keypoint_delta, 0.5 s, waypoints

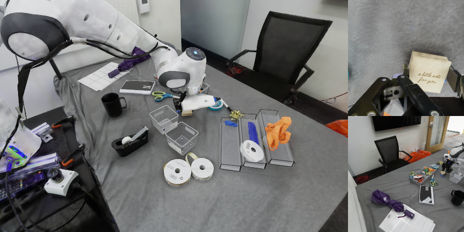R 30 598 689, -8 96 26, -97 -2 -24, 55. Camera 624, -4 68 74, 100 5 0

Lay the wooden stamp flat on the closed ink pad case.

R476465525463501486541503505
